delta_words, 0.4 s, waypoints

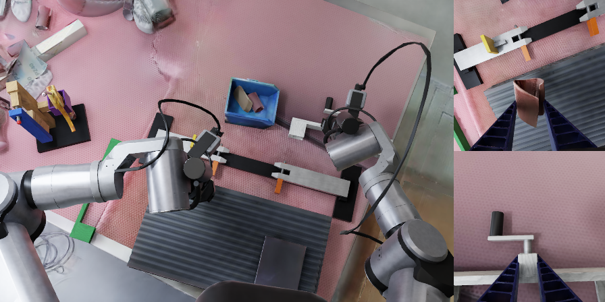R 315 1089 440, 14 81 57, 97 0 -24, 25. L -71 952 242, 13 97 23, 83 2 -56, 41. Camera 1105, 0 95 32, 100 0 0

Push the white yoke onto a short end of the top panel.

R right 0 tipaway 0 close 25 L right 73 away 138 tipaway 15 ccw 5 tipright 9 close 41
